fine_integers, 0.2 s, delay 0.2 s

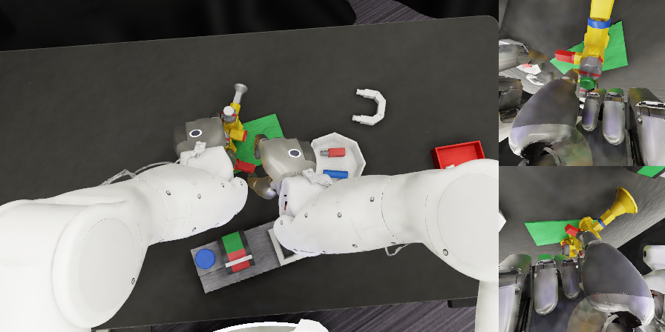R 461 -27 87, 12 32 -94, -93 36 0, 27, tips -49 -80 199, -46 -113 197, -28 -76 99, -8 -78 92, 10 -84 81. L 515 32 70, 9 -14 -99, 90 43 2, 29, tips -44 81 199, -43 121 200, -19 77 101, 2 79 94, 19 86 84. Camera 241 7 956, 25 -2 -97, -10 -100 0
46059,-2732,8700,-16062,23429,2796,2743,-4918,-7956,19869,-4574,-11336,19653,-2783,-7625,9919,-776,-7803,9235,1020,-8410,8130,51535,3207,6984,15952,25267,-1046,2911,-4382,8091,19880,-4315,12121,20008,-1857,7748,10107,154,7940,9444,1950,8583,8365

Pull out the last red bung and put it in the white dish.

46862,-1165,4626,-16112,23450,2841,3001,-4909,-7980,19860,-4563,-11305,19643,-2784,-7625,9919,-776,-7804,9235,1020,-8410,8129,51534,3198,6986,15959,25263,-1051,0,-4397,8061,19891,-4302,12086,19998,-1857,7748,10106,152,7944,9440,1950,8584,8365
